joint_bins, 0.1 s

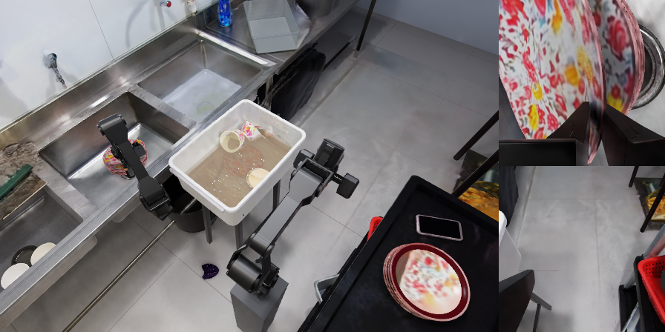R joints 0 69 74 -45 0 0, 350 -234 284, 76 -1 -65, -1 -100 0, 86. L joints 74 130 48 24 0 94, 110 626 -120, 14 51 -85, -30 -80 -53, 4. Camera -224 -353 1062, 46 34 -82, 60 -80 0

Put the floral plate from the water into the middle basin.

128 128 128 128 128 128 255 128 129 129 127 128 129 0
